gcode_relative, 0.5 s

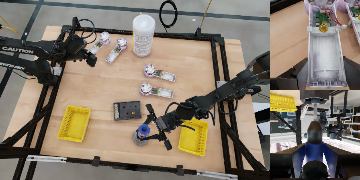R -249 -30 165, -48 85 -21, -87 -49 0, 33. L 166 269 61, 60 -35 -72, -52 -86 -1, 40. Camera -317 -8 790, 37 2 -93, 9 -100 1

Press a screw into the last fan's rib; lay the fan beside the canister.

T1 G91 G1 X1.1 Y-0.2 Z-57.6 A0.1 B0.1 C-0.1 S0.0
T2 G91 G1 X2.5 Y1.5 Z-36.2 A0.1 B0.0 C1.3 S28.2
